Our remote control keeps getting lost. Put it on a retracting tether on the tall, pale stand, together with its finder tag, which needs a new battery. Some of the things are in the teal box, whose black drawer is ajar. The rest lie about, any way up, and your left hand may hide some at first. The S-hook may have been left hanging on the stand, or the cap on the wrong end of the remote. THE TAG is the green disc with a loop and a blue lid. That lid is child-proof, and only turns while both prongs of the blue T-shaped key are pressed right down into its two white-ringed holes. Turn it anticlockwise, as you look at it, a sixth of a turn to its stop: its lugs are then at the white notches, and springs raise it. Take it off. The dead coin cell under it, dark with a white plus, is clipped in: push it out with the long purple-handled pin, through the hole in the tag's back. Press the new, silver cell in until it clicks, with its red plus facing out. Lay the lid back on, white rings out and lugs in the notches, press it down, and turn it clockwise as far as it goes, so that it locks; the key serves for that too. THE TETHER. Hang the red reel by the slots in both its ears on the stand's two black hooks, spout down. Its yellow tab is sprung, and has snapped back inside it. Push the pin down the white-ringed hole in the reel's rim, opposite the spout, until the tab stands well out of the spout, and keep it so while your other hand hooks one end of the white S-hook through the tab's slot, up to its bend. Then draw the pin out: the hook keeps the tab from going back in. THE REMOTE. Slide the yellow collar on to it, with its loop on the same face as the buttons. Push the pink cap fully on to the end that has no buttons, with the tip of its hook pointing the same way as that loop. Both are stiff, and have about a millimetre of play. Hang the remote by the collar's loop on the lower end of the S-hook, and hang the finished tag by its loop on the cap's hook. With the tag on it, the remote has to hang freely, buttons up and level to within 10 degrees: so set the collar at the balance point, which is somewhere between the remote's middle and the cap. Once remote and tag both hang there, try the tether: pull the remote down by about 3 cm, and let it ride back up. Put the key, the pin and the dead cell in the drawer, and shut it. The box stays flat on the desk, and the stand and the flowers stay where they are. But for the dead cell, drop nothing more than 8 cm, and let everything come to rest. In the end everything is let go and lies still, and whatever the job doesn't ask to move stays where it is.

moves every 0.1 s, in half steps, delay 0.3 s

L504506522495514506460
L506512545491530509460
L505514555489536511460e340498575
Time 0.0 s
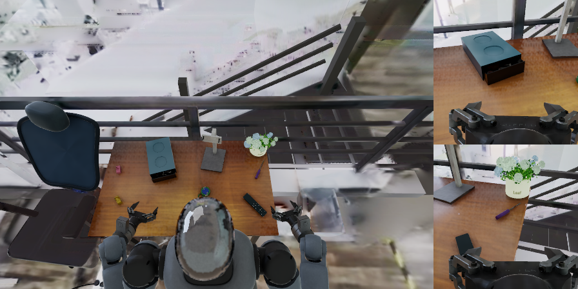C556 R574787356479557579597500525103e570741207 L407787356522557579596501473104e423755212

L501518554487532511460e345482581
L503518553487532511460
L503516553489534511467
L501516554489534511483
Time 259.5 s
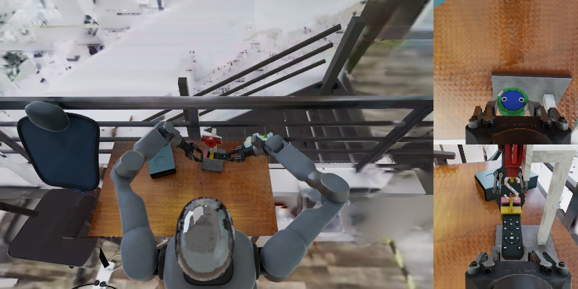C556 R507784421423563513518502598037e607710335 L474798427565575487518501598052e405702359

hold
L498502498500500502515
L498502500500498502515
L498502500500498500513
L500500498500500500505
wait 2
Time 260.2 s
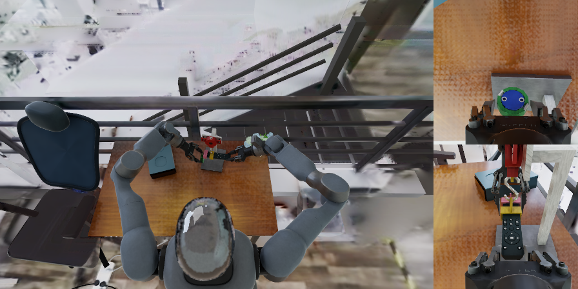C556 R507784421423563513518502598037e607710335 L474798427565575487518501598063e404701359

hold
L476472504
L451444509
L429428509
L426430501
L421432488
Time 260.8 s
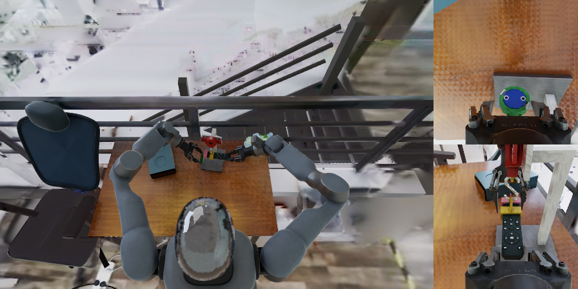C556 R507784421423563513518502598037e607710335 L472795427564575487518502598065e403700358

L417434482
L449460487
L486488495
L505502494
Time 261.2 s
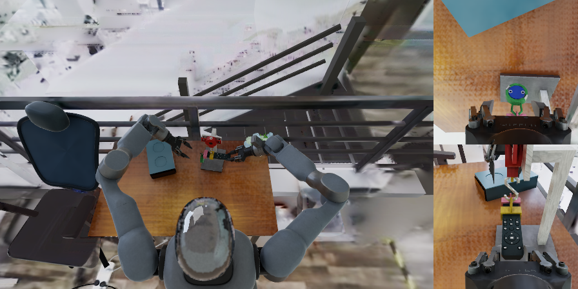C556 R507784421423563513518502598037e607710335 L458783427565575488517501598065e395693354

hold
hold
hold
hold
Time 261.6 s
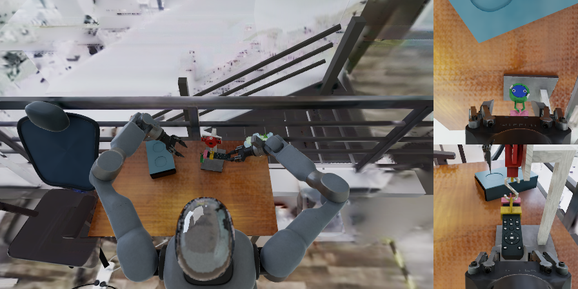C556 R507784421423563513518502598037e607710335 L451777425565575488517501598065e391690352

R500500500500500498525
R500500500500500498525
R500500500500500500522
R500502500500500500508
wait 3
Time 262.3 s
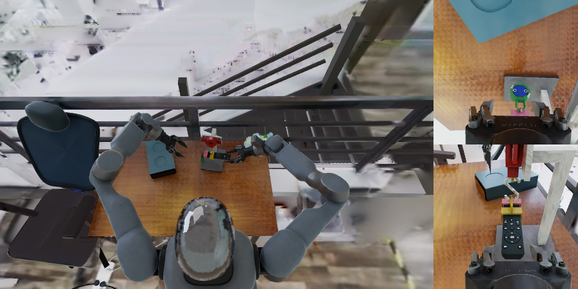C556 R507784421424563512518502598060e607709335 L451777425565575488517501598065e391690352

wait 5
R500500500500500500460
R500500500500500500460
R500500500500500500460
R500500500500500500464
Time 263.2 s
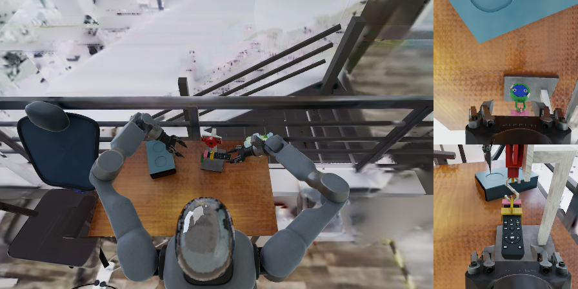C556 R507784421424563512518502598060e607709335 L451778425565575488517501598065e391690352

R500500500500500500464
R500500500500500500464
hold
hold
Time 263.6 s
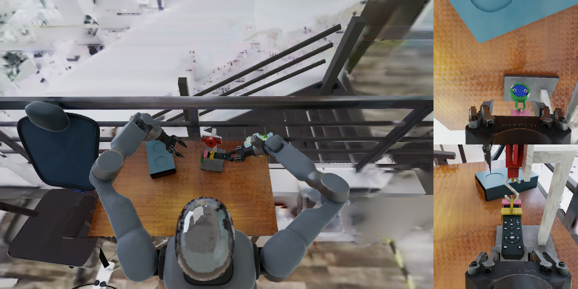C556 R507784421424563512518502598037e607710335 L451778425565575488517501598065e391690352

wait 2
R500514502502500504490
R498526502501500508490
R500534500499500508490
R502532500499502506490
R502528498
R502518498500500502490
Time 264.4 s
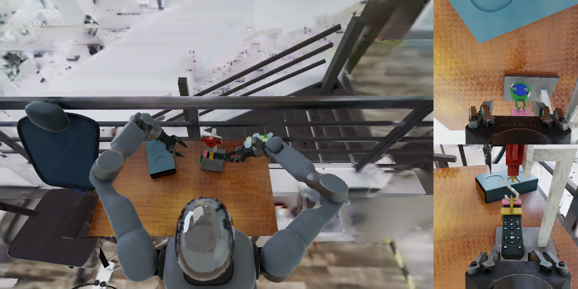C556 R506787422421560513517501599037e606712336 L451778425565575488517501598065e391690352

R502514498
R502516498500500502490
R502520498500500504490
R502520498
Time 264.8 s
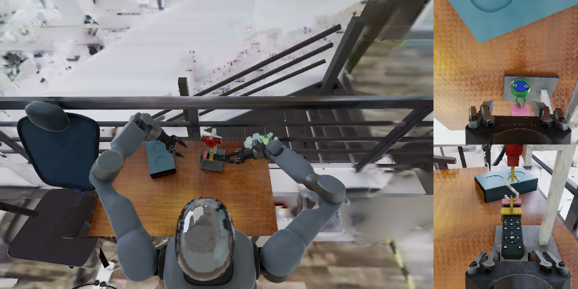C556 R506790422419557513517501598037e605714336 L451778425565575488517501598065e391690352

R502520498500502502490
R502514498
R504510498
R504506500
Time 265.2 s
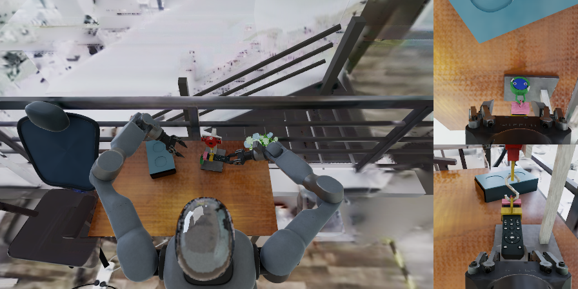C556 R506792422418555514517501598037e605716336 L451778425565575488517501598065e391690352

R504504498
R502504498
R502504498
R502504498
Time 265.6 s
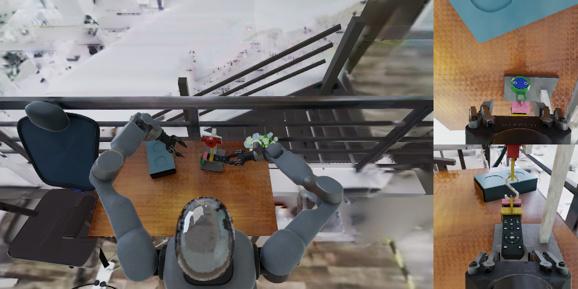C556 R506794422418555514518501598037e605716336 L451778425565575488517501598065e391690352

R502504498
R502504498
R502504498
R502504498
R502504498
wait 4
R502488500498500496490
R504474500499500492490
R502460500501498492490
R498456500501498492490
R498458500499498492490
R498458500499498492490
R498472502
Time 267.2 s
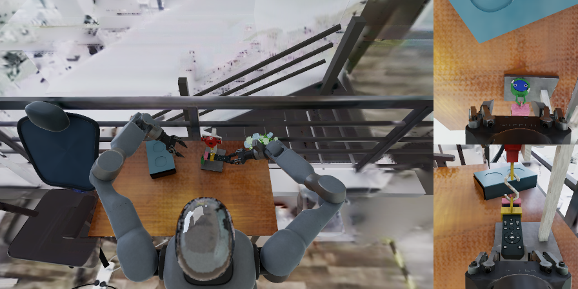C556 R507790422421560513518502598037e606713335 L451778425565575488518501598065e391690352

R496484502
R498494500
R498494500
R498494500
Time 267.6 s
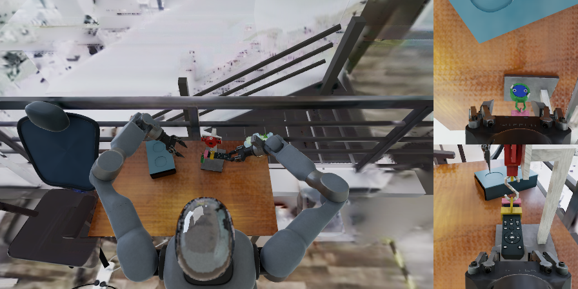C556 R508785422424564512518502598037e606710336 L451778425565575488518501598065e391690352

R496494502
R496494502
R498494502
R498494500
R498496500
R498496502
R498496502
R496496502
R496496502502500500525
R498496502502500500525
R498494502502500500522
R498492502502500502508
R496494502
R496494502
